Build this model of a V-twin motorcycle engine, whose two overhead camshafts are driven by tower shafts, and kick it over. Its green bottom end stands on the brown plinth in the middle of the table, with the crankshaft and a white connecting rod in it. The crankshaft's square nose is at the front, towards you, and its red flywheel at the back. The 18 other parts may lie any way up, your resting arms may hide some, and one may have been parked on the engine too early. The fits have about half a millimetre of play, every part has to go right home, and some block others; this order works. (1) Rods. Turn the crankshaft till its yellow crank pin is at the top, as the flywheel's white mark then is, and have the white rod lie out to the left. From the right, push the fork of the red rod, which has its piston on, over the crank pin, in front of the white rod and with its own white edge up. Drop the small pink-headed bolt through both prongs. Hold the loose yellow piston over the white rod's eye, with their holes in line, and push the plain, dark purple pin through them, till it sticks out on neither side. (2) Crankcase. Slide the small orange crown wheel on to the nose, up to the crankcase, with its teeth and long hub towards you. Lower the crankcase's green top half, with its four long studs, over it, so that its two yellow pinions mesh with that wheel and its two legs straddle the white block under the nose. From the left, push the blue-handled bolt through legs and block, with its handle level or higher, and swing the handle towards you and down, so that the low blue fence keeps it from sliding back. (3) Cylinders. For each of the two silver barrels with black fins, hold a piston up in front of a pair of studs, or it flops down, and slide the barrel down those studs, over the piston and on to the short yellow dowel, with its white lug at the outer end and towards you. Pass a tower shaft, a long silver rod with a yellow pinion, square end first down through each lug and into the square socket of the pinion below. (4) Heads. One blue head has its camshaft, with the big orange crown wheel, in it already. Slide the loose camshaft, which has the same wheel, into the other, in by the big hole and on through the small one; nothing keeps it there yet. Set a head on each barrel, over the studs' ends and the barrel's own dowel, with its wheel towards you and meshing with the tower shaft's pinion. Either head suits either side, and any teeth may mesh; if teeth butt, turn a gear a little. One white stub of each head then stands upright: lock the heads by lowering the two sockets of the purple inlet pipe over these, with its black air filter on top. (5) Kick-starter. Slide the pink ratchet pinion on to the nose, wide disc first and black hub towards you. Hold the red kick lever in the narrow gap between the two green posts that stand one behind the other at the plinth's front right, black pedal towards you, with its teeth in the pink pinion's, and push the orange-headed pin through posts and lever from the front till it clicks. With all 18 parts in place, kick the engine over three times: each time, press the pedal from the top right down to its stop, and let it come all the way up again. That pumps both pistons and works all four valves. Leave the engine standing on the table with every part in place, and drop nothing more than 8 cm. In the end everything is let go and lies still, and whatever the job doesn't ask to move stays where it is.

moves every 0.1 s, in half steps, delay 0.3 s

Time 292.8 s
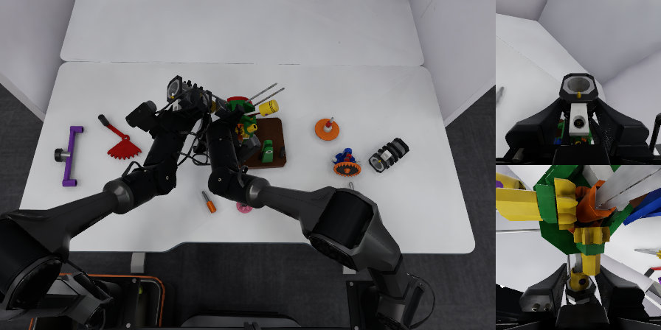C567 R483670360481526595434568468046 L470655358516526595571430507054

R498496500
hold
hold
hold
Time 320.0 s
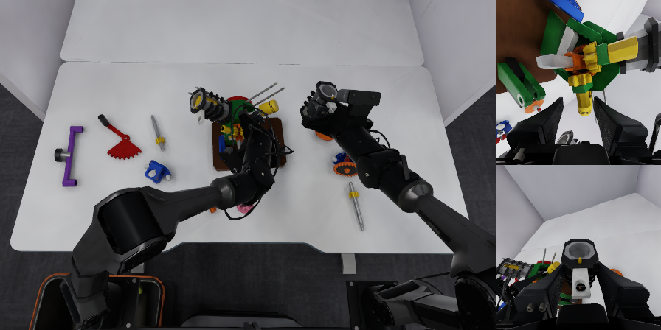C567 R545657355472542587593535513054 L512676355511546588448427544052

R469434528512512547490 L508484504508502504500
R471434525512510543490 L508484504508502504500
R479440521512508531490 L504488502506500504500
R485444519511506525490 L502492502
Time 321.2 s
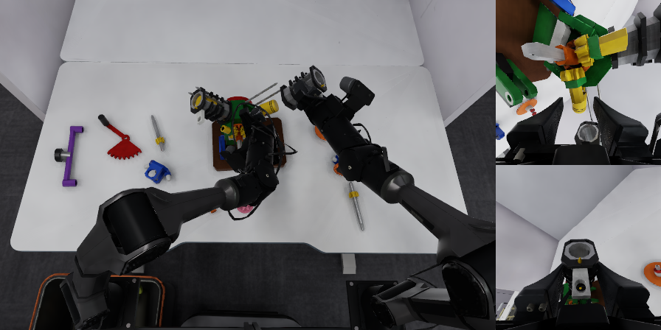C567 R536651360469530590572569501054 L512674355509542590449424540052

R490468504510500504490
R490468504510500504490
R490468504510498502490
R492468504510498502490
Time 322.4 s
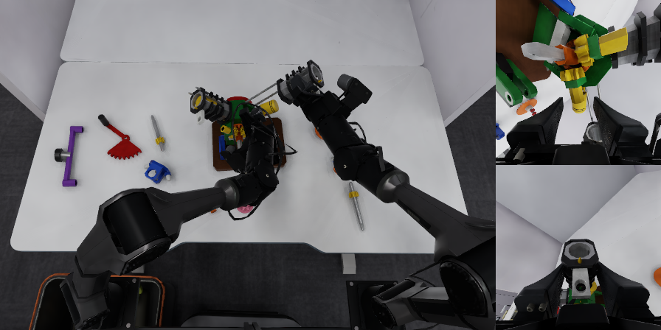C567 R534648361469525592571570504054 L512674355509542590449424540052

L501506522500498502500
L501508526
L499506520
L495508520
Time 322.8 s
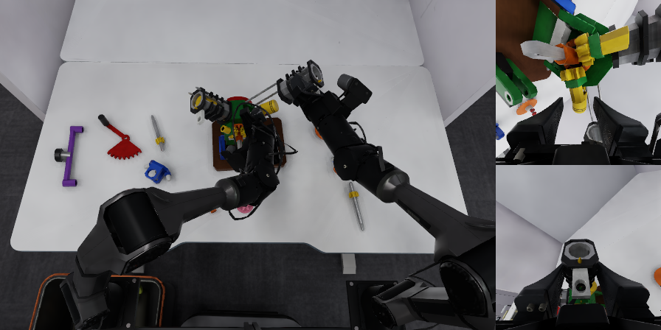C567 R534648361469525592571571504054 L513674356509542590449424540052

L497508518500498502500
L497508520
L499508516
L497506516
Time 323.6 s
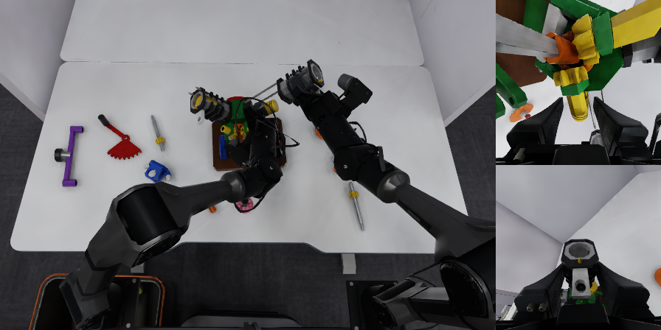C567 R534648361469525592571571505054 L514676361507541591450422539052

L500502504
L500502504
L500504504
L500502504
hold
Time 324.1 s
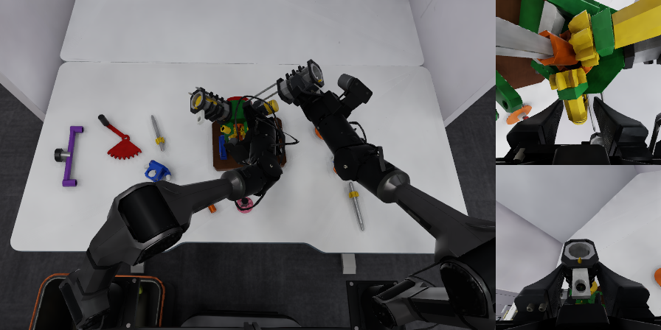C567 R534648361469525592571571505054 L513676362507541591450422539052

hold
hold
L500500500500500500495
L500500500500500500495
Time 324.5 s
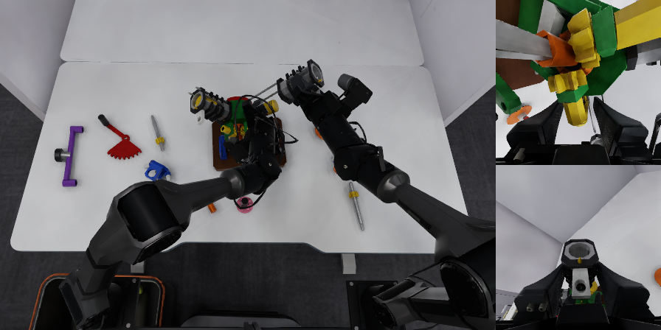C567 R534648361469525592571571505054 L513677363507541591450423539052

L500500500500500500492
L500500500500500500492
L500500500500500500492
L500500500500500500492
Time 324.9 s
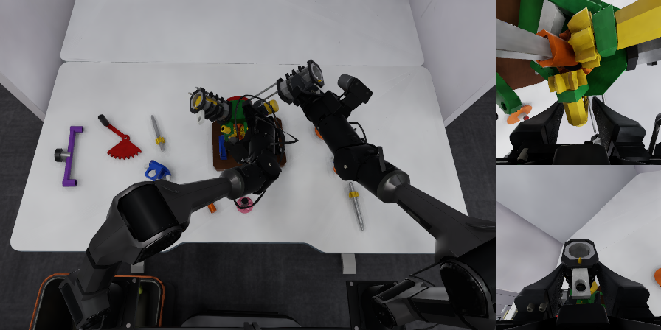C567 R534648361469525592571571505054 L513677363508541591450423539045

L500500500500500500492
L500500500500500500492
L500500500500500500492
L500500498500500500492
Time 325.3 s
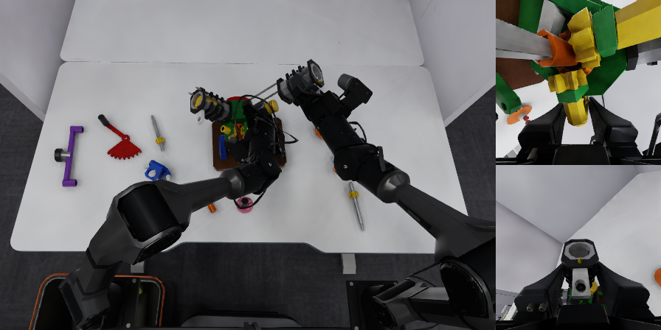C567 R534648361469525592571571505054 L513677363508541591450423539033

L500500498500500500495
L500502498500500500495
L500500498500500500506
hold
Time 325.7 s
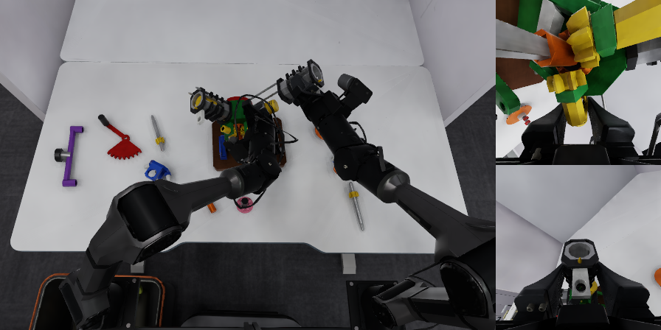C567 R534648361469525592571571505054 L513677363508541591450423539032

hold
hold
L498496498500502498500
L498490498500504494500
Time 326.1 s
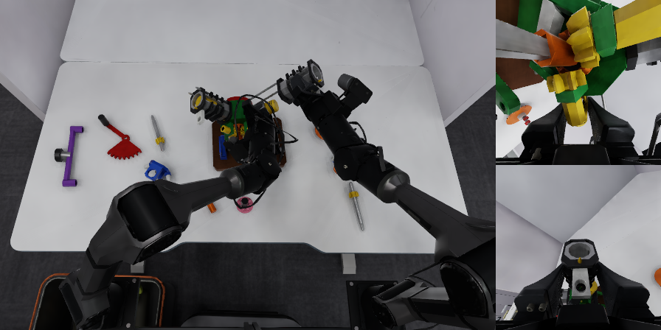C567 R534648361469525592571571505054 L513677363508541591450423539032

L498482496500504492500
L498474498500502490500
L496470498501500488500
L496468498501500486500
L496468498501502484500
L498468498501502484500
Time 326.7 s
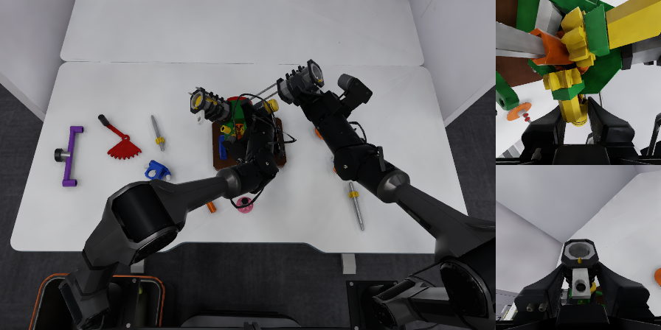C567 R534648361469525592571571505054 L513675362510541591448425540032

L500474498501502486500
L500478498502502490500
L502480498504502494500
L504484498
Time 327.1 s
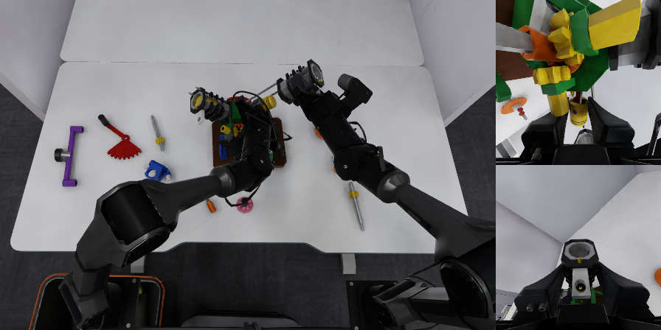C567 R534648361469525592571571505054 L511672363512541591442429540032

L504484500
L504484500
L504484498
L504486498
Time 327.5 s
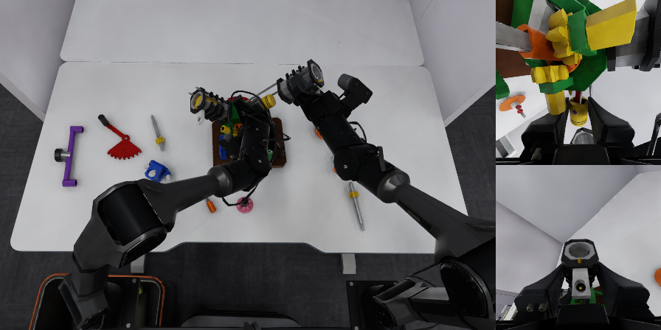C567 R534648361469525592571571505054 L511672363513540591441430540032

L502490500
L502494500
hold
hold
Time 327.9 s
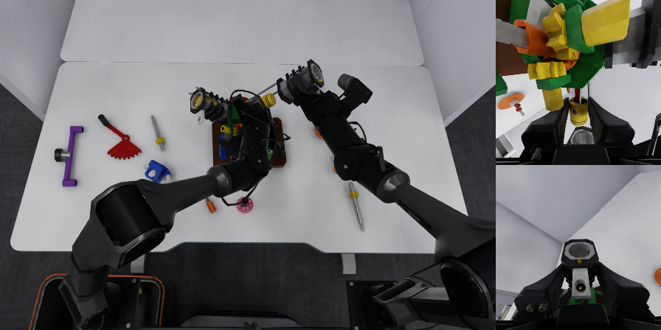C567 R534648361469525592571571505054 L511670362514539591440430539032

hold
hold
hold
hold
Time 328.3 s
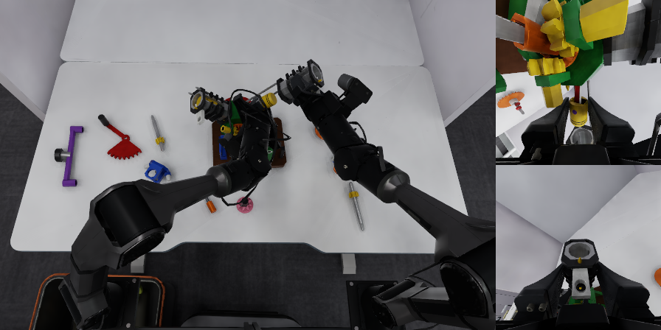C567 R534648361469525592571571505054 L512670362515539591440430539032

L498498498
L498498498
L496496498
L496498498
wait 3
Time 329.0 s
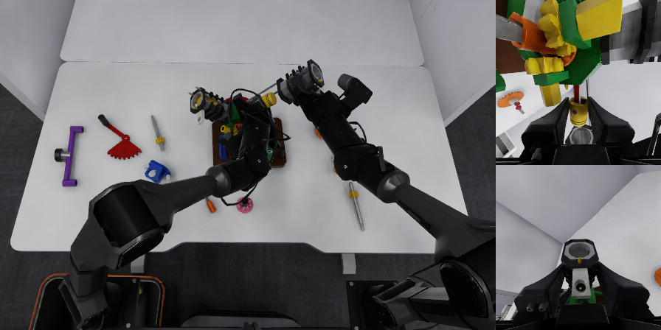C567 R534648361469525592571571505054 L512669362515539591440430539032

L498504498
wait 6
R500502502
R498504502
R496508502500502498490
R496510502
R496510502
R496510502
R494512500
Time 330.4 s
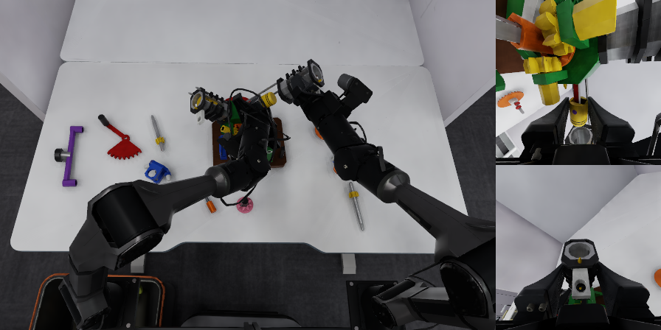C567 R534647361470524592571570505054 L511669362515538591441430539032

R494512500
R494512500
R496510500
R498506500
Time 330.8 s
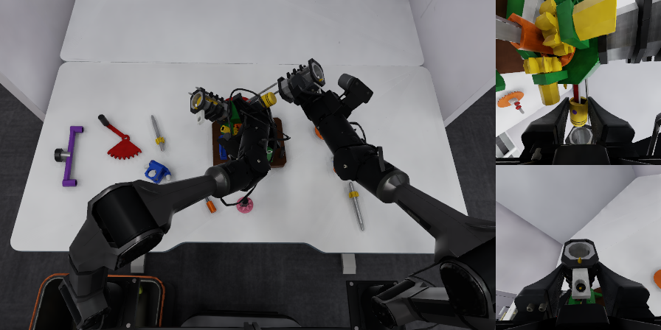C567 R534647361470524592571570505054 L511669362515538591441430539032

hold
hold
hold
R498502500
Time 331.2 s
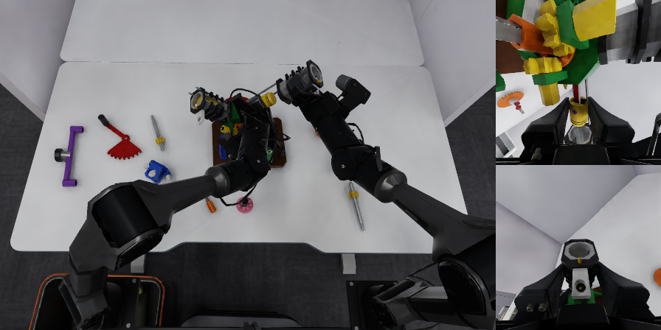C567 R534648362470525592571570504054 L511669362515538591441430539032

R496504500
R496506498
R496504498
R496504498
R496506500
R496508500
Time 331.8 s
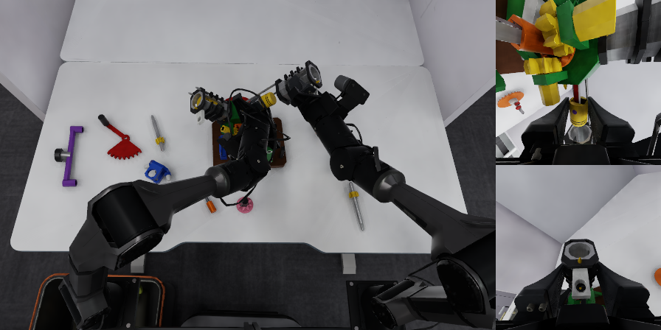C567 R533649362470525592571570504054 L511669362515538591441430539032

R494510500
R492512498
R488514499
R486518497
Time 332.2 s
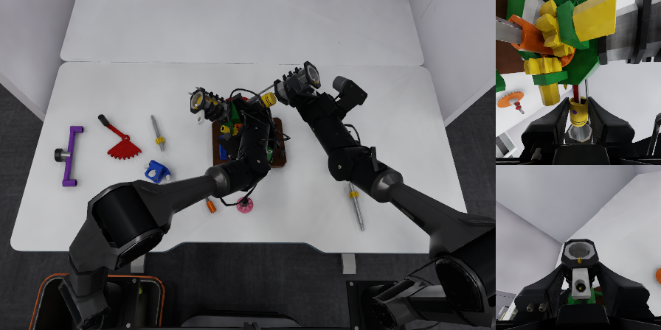C567 R533649362470525592571570504054 L511669362515538591441430539032

R482520499
R500500500500500500490
hold
R500502498
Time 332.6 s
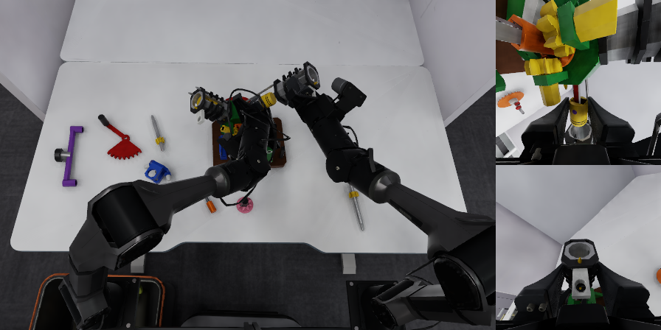C567 R532650361471523593571570504054 L511669362515538591441430539032

hold
R502500500
R504496500
R506494498
R506492498
R510490500
R512488501496496500490
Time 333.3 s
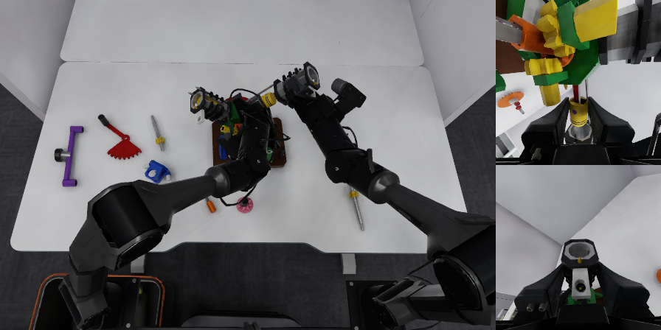C567 R532650361471523593571570504054 L511669362515538591441430539032

R512486501
R510488502
R508488500
R504488498
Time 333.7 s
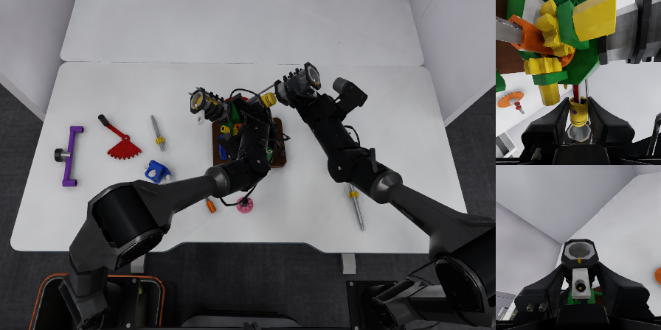C567 R533649361470525592571570504054 L511669362515538591441430539032

R502488498
R502488498
R502488500
R502488500
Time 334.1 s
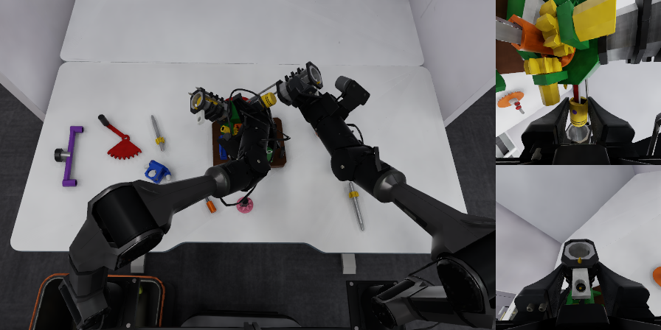C567 R534650361470526592571570504054 L511669362515538591441430539032

R502492500
R502494500
hold
hold
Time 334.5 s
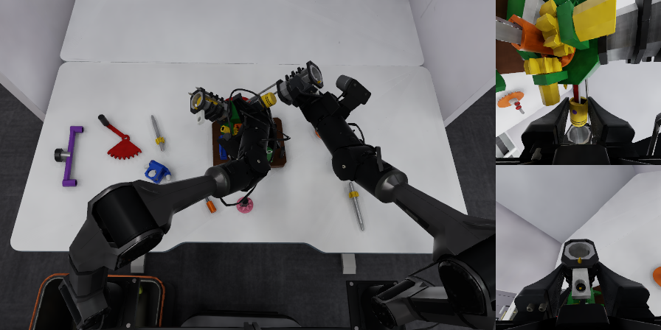C567 R534648361470525592571570504054 L511669362515538591441430539032

hold
R498502500
R496504500
R492504500
R490506500
R494506500
R494506500
R496506502
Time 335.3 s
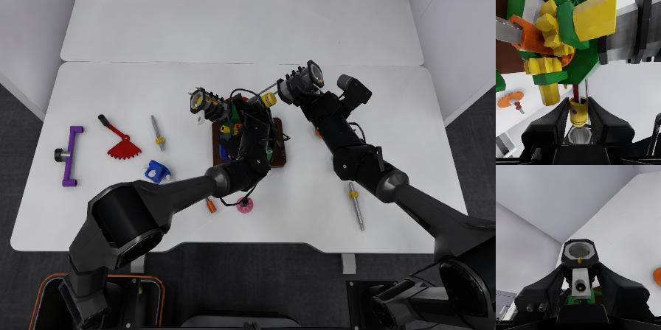C567 R534648361470525592571570504054 L511669362515538591441430539032

R496506502
R496506502
R496506502
R498506502
R498506502
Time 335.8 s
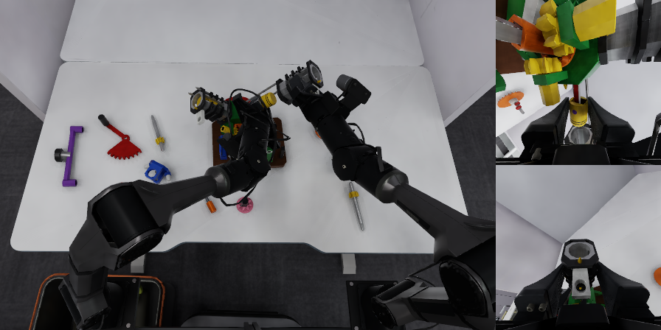C567 R534648361470525592571570504054 L511669362515538591441430539032

R500504500
hold
hold
hold
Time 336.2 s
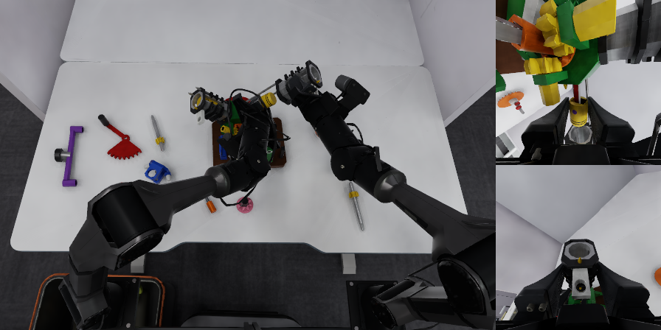C567 R533649361470525592571570504054 L511669362515538591441430539032

R500500500500498498490
R500502500
hold
R498504500
R496506498
R496506498
R496508500
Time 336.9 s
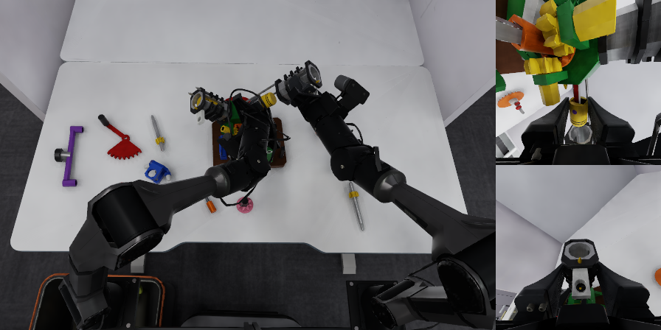C567 R533649361469525592571570505054 L511669362515538591441430539032

R494508500
R492510498
R490512498
R490514498
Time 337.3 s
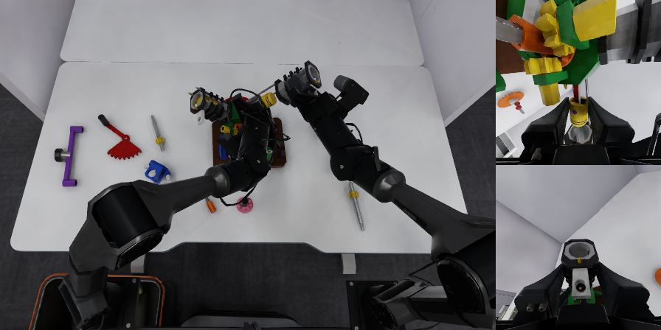C567 R533649362469525592572570505054 L511669362515538591441430539032

R486516499
R484516497
R482518497
R500500500500500500490
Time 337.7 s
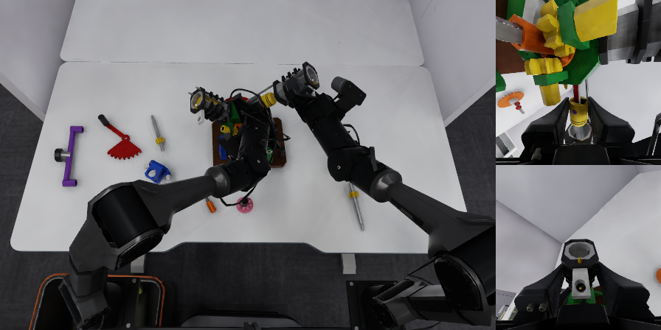C567 R532650362470524592572570505054 L511669362515538591441430539032

hold
hold
hold
R496506498
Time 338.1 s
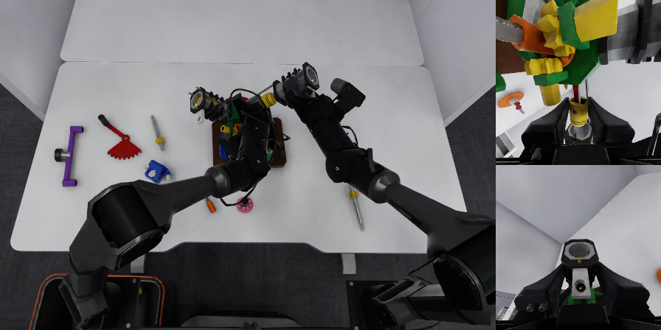C567 R532650361471524593571570505054 L511669362515538591441430539032

R494508496496498500490
R492512496
R488516497
R484518497
R482520497
R480522497
R478524497
R478524497
R476526497496496498490
R474526497496496498490
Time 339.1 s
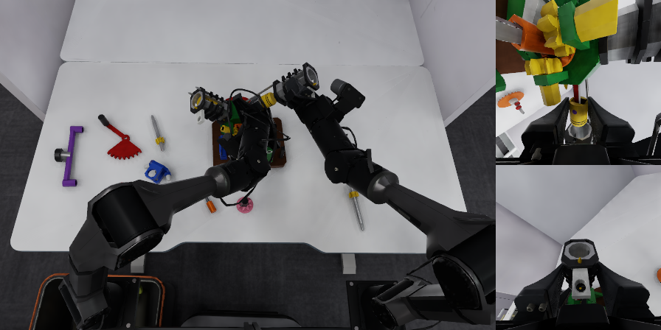C567 R532650361472523593571570504054 L511669362515538591441430539032

R474528497496494498490
R472530497494494498490
R472530497494494498490
R470532495494494498490
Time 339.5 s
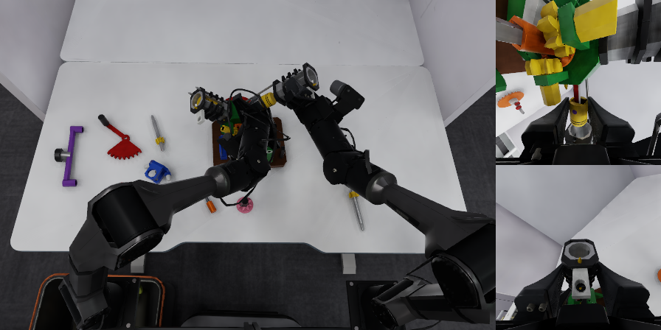C567 R532650361472522594571570505054 L511669362515538591441430539032

R478524497496496498490
R486514499
R486514499
R488514499
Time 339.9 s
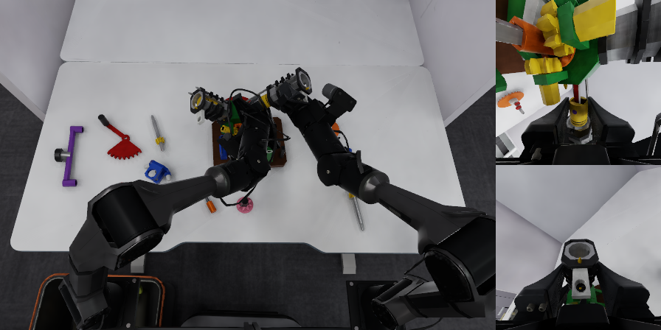C567 R528654361470524592571570505054 L511669362515538591441430539032

R490512498
R490512498
R492512498
R492512498
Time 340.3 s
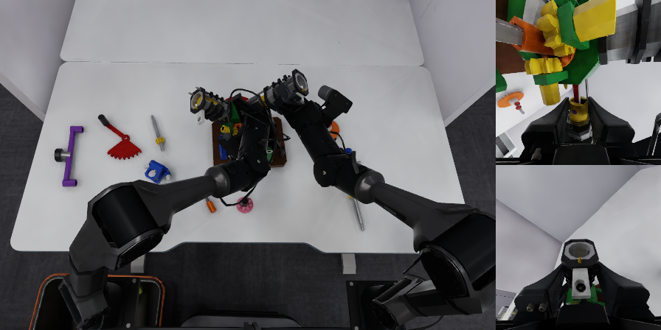C567 R527655361470524592571570505054 L511669362515538591441430539032

R492512498
R492512498
R492512498
R492512498
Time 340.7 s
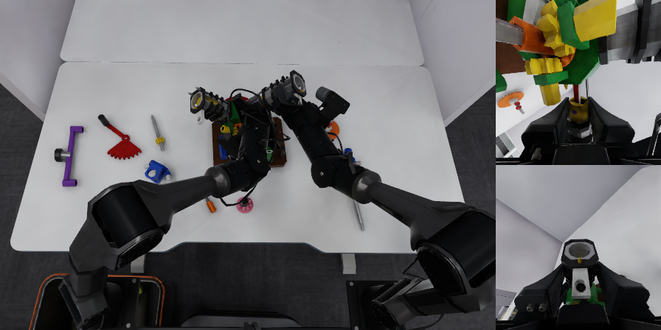C567 R526656361470524592571570505054 L511669362515538591441430539032

R490514498
R492514498
R492514498
R492512498
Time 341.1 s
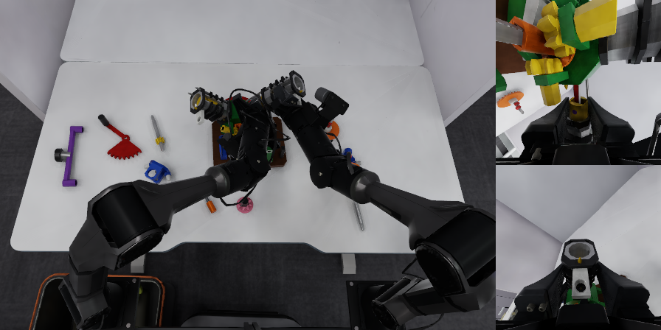C567 R526656361470523593571571505054 L511669362514539591440430539032

R492512498
R492512498
R492512498
R492512498
R494510498
R494510498 L502498500500500500516
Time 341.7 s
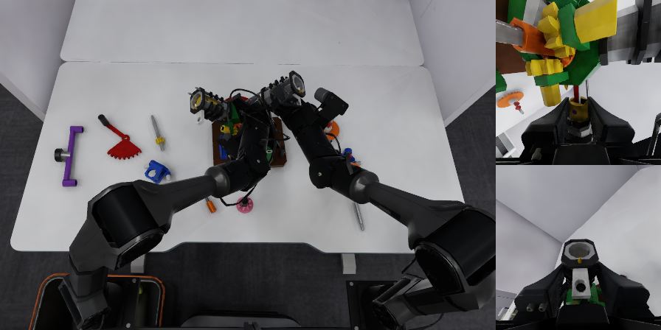C567 R525656361471523593571571505054 L511669362514539591440430539032

R494510498 L502498500500500500516
R496508498 L502498502500500500509
L498498504
L498496504
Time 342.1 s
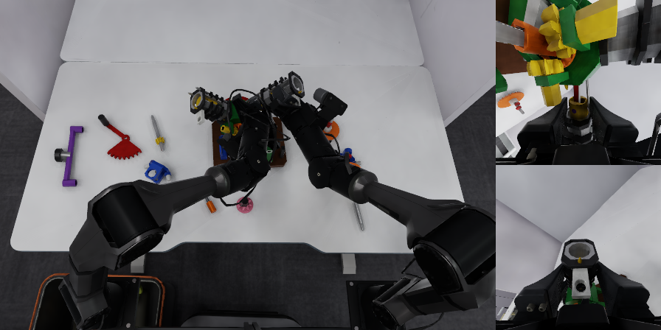C567 R524658361470524592571570505054 L511669362515539591441430539046

L498498502
L500498502
hold
L500498502
L500498502
hold
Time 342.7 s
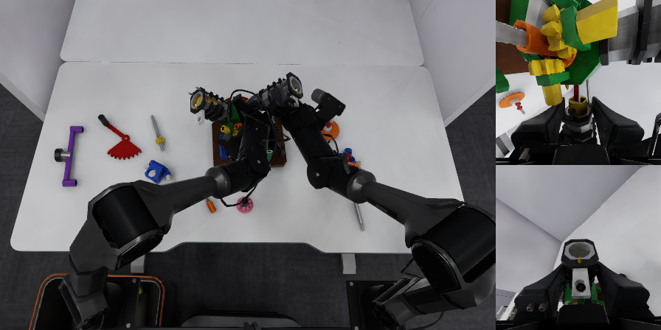C567 R524658361470524592571570505054 L511669362514539591441430540046

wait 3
L497492482
L494488464
L494482456500506506500
L494478452501512512500
L484482467499522524500
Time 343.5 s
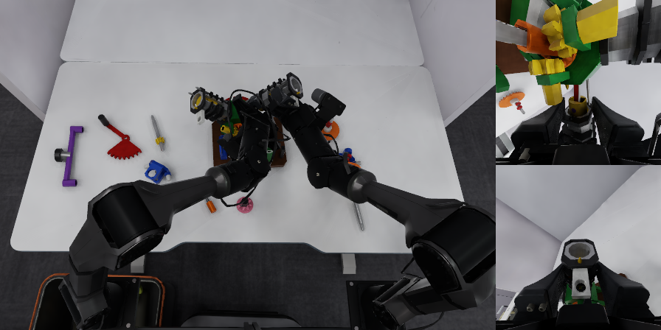C567 R524658361470525592571570505054 L511668361515539591441430539046

L477488477498530532500
L469496479496538536500
L459498484496540538500
L451502480496540536500
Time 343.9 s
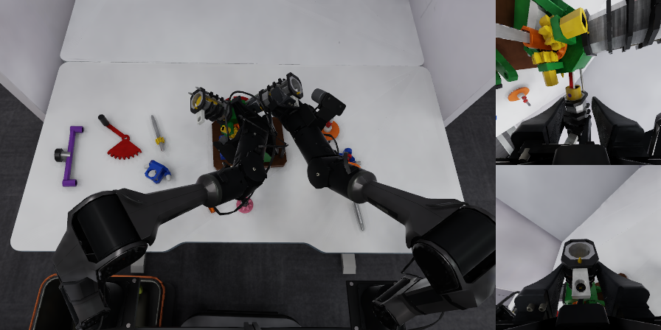C567 R524658361470525592571570505054 L511662355520539590450425544046

L449506474496540536500
L444510469498540536500
L440514463498540536500
L436516459500540536500
